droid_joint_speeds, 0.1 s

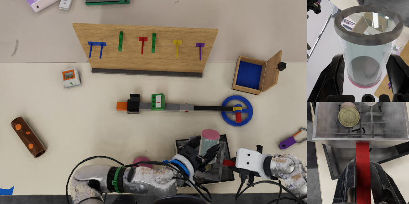R joints 25 -81 -9 -24 30 5 56, 167 -181 65, 13 64 -76, 98 -19 1, 15. L joints -42 23 -68 -38 104 -5 -58, 214 -110 138, 62 -71 -34, 51 69 -52, 46. Camera 72 33 959, 29 0 -96, 0 -100 0

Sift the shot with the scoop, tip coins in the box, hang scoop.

[-0.11, -0.34, -0.02, -0.48, 0.13, 0.66, -0.32, 1.00, -0.85, 0.15, 1.16, 0.42, -3.18, -0.15, -0.42, 0.99]
